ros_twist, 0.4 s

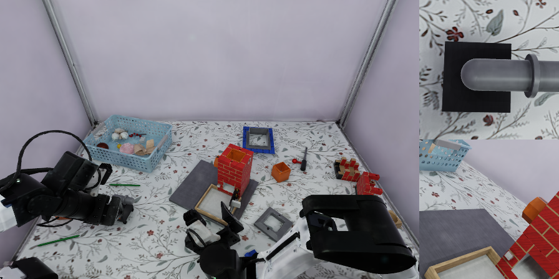R 191 26 98, 97 21 -7, 22 -81 55, 93. L 197 307 115, 48 -15 -87, -21 -98 6, 90. Camera -184 17 678, 77 1 -64, 1 -100 -1

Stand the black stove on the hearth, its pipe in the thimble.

right_twist: {linear: {x: 0.000, y: 0.000, z: 0.000}, angular: {x: 0.00, y: 0.00, z: 0.00}}
right_gripper: {position: 0.094}
left_twist: {linear: {x: -0.017, y: 0.013, z: -0.022}, angular: {x: 0.06, y: -0.05, z: -0.03}}
left_gripper: {position: 0.092}
